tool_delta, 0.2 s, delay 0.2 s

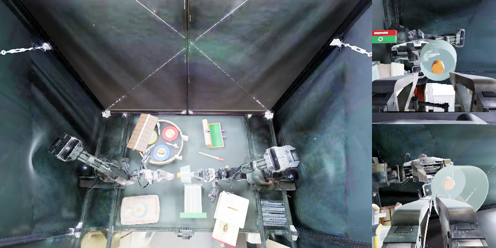R 15 984 169, -96 -26 -8, 26 -97 1, 2. L -73 951 159, 100 1 9, 1 -100 -2, 48. Camera 1245, 0 91 42, 100 0 0

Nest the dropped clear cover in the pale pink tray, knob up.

R500500500500500500498 L503505515500499500496
